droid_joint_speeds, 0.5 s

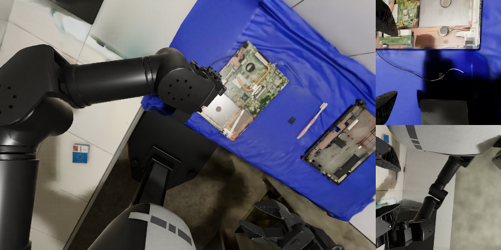R joints 24 -38 -18 -125 -47 3 84, 248 -145 367, -6 100 7, 100 5 8, 59. L joints -64 32 -80 -80 -53 -39 -63, 494 102 64, 23 -2 -97, 9 100 0, 92. Camera 433 153 709, -21 -14 -97, 54 -84 0

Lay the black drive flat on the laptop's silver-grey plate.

[0.00, 0.00, 0.00, 0.00, 0.00, 0.00, 0.00, 0.35, 0.05, 0.16, 0.01, -0.12, 0.00, 0.01, 0.03, 0.00]
